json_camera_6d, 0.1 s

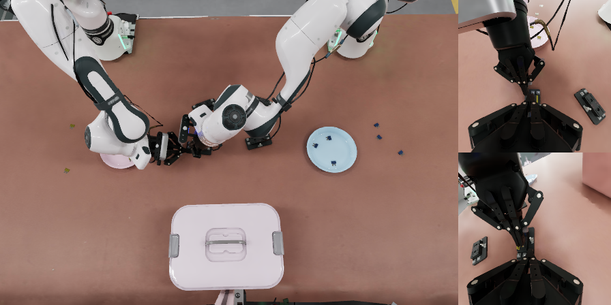R -164 -7 1086, 73 10 68, -9 99 -4, 1. L -136 -28 1059, -43 18 88, 11 -96 25, 3. Camera 1034, -2 -35 -94
{"right": {"position": [-0.164, -0.007, 1.086], "rotation": [0.678, 0.036, -0.734, -0.095, 0.995, -0.039], "gripper": 0.001}, "left": {"position": [-0.136, -0.028, 1.059], "rotation": [-0.894, -0.204, -0.398, 0.108, -0.962, 0.251], "gripper": 0.003}}

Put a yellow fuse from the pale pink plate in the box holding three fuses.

{"right": {"position": [-0.165, -0.007, 1.086], "rotation": [0.680, 0.037, -0.733, -0.095, 0.995, -0.038], "gripper": 0.000}, "left": {"position": [-0.136, -0.026, 1.067], "rotation": [-0.894, -0.205, -0.398, 0.108, -0.962, 0.253], "gripper": 0.000}}
